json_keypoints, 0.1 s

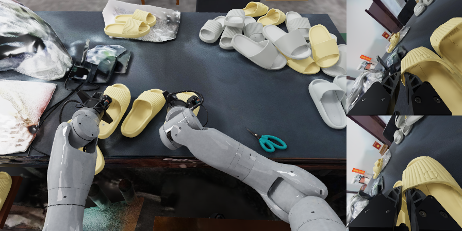R 622 -151 116, 81 -20 -55, -58 -40 -71, 7. L 734 97 110, 86 -29 -41, -50 -49 -71, 6. Camera 107 11 771, 57 -17 -81, -29 -96 0
{"right": {"points": [525.0, -126.8, 181.4, 630.3, -145.3, 125.2, 614.6, -156.2, 106.0]}, "left": {"points": [630.2, 131.6, 160.2, 727.4, 90.9, 101.4, 740.4, 103.4, 119.6]}}

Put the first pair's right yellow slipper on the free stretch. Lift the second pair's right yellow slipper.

{"right": {"points": [524.8, -125.9, 180.6, 627.9, -145.7, 121.6, 616.3, -153.6, 107.4]}, "left": {"points": [630.1, 132.2, 162.1, 728.9, 93.2, 105.4, 739.0, 103.0, 119.7]}}
